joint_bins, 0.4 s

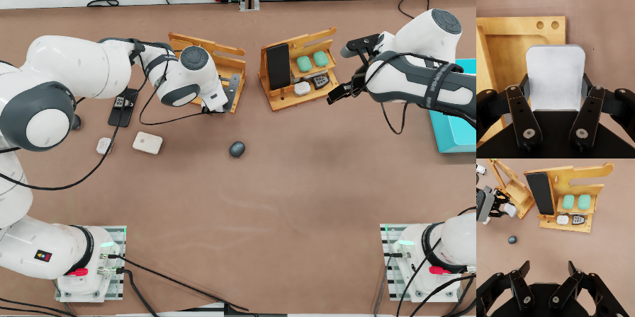R joints 3 -13 25 -145 31 142 -19, 416 -258 217, 8 32 -95, 41 -87 -26, 88. L joints -17 33 -20 -116 32 154 45, 506 133 44, 17 -5 -98, -94 28 -18, 63. Camera -48 26 1045, 32 2 -95, -1 -100 -3

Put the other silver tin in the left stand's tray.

128 128 128 128 128 128 128 255 128 131 128 131 127 128 129 66
